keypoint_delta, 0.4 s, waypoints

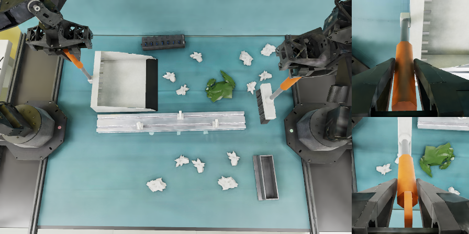R 260 455 226, -3 100 -1, -100 -3 -6, 19. L -299 585 349, 0 100 -1, 100 0 4, 18. Camera 786, -1 96 27, 100 1 0

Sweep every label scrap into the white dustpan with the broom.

R540524554482500499519501502 L500500500482500499519500501
